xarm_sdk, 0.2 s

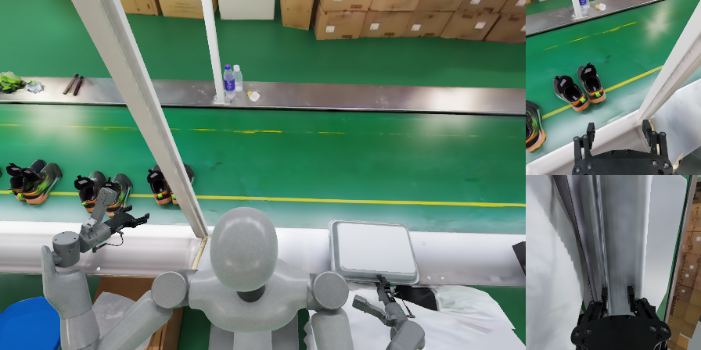R 102 -506 76, 79 -3 -62, 62 -3 79, 28. L 253 415 346, 73 -33 -60, -39 -92 3, 70. Camera -155 -31 1253, 54 1 -84, 3 -100 1
right.set_servo_cartesian([101.7, -506.3, 76.3, 128.0, -0.3, 87.8])
right.set_gripper_position(342)
left.set_servo_cartesian([252.6, 414.7, 345.6, 176.9, -53.3, -20.7])
left.set_gripper_position(850)

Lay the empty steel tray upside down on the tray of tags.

right.set_servo_cartesian([99.3, -507.1, 86.9, 130.0, 0.0, 87.8])
right.set_gripper_position(336)
